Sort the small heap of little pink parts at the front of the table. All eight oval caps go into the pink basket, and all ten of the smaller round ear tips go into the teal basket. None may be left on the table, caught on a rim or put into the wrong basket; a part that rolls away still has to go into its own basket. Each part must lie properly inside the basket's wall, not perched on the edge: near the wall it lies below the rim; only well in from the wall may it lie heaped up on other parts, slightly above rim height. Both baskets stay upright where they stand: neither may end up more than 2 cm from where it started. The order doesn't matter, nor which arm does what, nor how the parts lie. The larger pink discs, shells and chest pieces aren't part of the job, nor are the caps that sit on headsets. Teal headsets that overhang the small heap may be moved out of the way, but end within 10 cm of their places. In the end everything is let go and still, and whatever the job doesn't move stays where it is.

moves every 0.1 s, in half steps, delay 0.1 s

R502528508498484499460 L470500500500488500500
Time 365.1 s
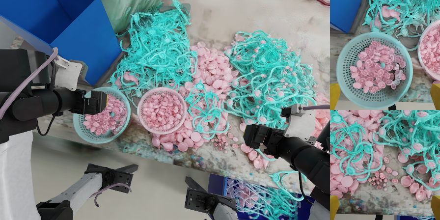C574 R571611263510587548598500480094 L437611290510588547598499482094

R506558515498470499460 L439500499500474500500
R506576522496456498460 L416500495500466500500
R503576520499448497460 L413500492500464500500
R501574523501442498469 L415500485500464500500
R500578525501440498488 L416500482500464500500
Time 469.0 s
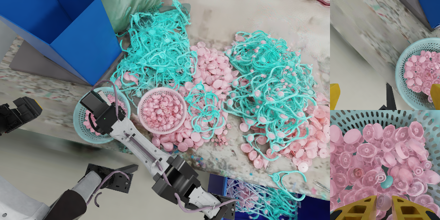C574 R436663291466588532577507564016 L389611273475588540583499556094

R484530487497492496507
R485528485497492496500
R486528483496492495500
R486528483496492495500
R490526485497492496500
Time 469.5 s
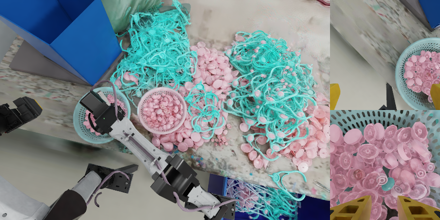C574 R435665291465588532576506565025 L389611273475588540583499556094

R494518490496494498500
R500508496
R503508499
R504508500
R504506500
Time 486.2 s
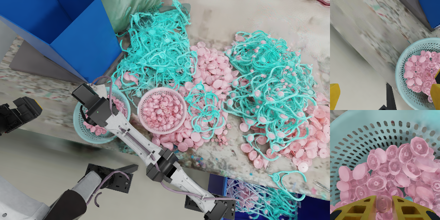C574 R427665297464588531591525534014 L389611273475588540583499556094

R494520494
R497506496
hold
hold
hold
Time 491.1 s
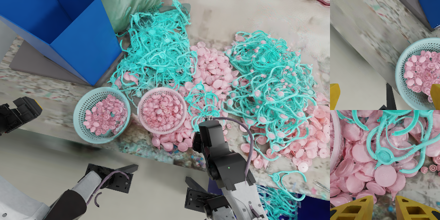C574 R538654264505591541596507473021 L389611273475588540583499556094

R585512464499510493500
R580524466499510493500
R576536469498510495500
R570544472498510495500
R554558477498508495500
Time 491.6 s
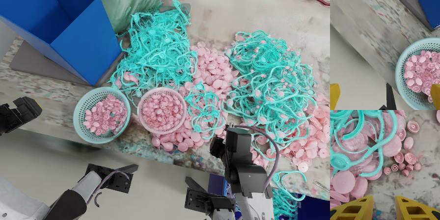C574 R554659259512591540593504463021 L389611273475588540583499556094

R535566482498508495500
R525568484497508496500
R519556485497508496500
R515550485495508497500
R511544488496506498500
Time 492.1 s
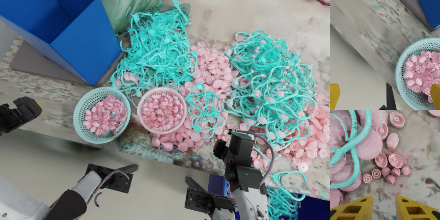C574 R560671258516590540591503459021 L389611273475588540583499556094

R511540488496506498500
R511534488496504498500
R508528489496504498500
R508524489
R507524490
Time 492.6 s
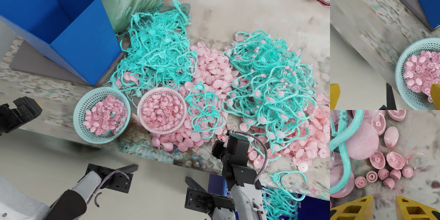C574 R560677258516590540591503458021 L389611273475588540583499556094

R507524490
R508524489
R507518488
R507512488
R507508490
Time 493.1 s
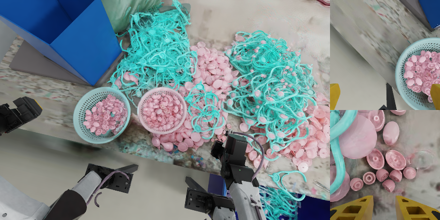C574 R560680257516590540591502458021 L389611273475588540583499556094

R507506492
R507506490
R507506490
R507504492
R505502496
R504500497
hold
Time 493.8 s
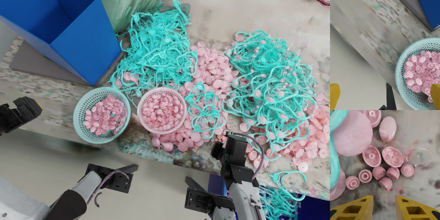C574 R561681256517591539590502457021 L389611273475588540583499556094

hold
hold
hold
hold
R506508501496496495500
R511516501491494491500
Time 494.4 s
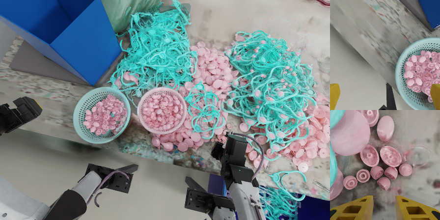C574 R561681256517591539590501457021 L389611273475588540583499556094

R509518500490492490500
R506518501490490493500
R503516506492488493500
R501518507492486493500
R500518509496490495500
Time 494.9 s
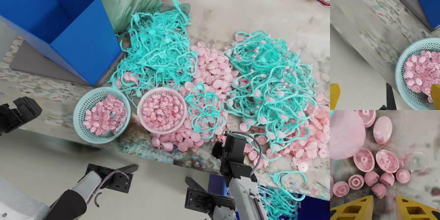C574 R563684257520591536592495461021 L389611273475588540583499556094

R500514512497492496500
R500514509496494498500
R498512504496496500500
R496508503
R496504503
